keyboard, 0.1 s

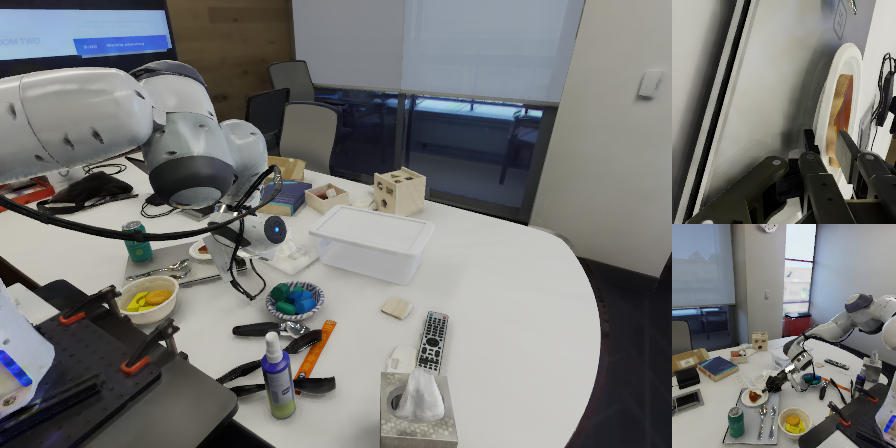R -370 616 977, -63 53 57, -39 -85 36, 21. Camera 659, -1 48 88, 100 3 0

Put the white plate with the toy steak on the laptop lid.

> d5 r1 s5
